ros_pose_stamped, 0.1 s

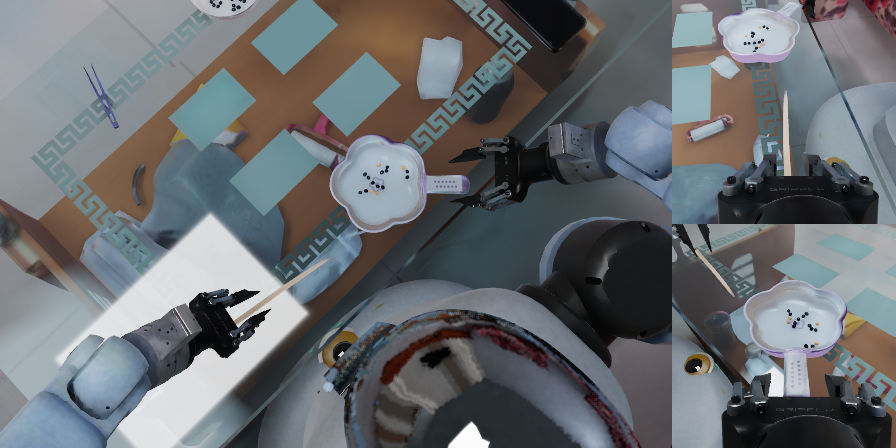R 191 -299 40, 50 50 -71, 71 -71 0, 59. L 263 34 38, -12 -64 -76, -98 18 1, 29. Camera 110 30 1219, 13 -13 -98, -70 -71 0
right_pose: {position: {x: 0.1907, y: -0.2994, z: 0.0404}, orientation: {x: -0.853, y: -0.354, z: -0.354, w: 0.147}}
right_gripper: {position: 0.0590}
left_pose: {position: {x: 0.2632, y: 0.0335, z: 0.0385}, orientation: {x: 0.603, y: -0.719, z: 0.220, w: 0.267}}
left_gripper: {position: 0.0292}

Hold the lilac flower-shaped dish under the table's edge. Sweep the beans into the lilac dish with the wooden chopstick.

right_pose: {position: {x: 0.1728, y: -0.3161, z: 0.0802}, orientation: {x: -0.853, y: -0.355, z: -0.353, w: 0.147}}
right_gripper: {position: 0.0596}
left_pose: {position: {x: 0.2686, y: 0.0543, z: 0.0822}, orientation: {x: 0.603, y: -0.719, z: 0.222, w: 0.265}}
left_gripper: {position: 0.0299}
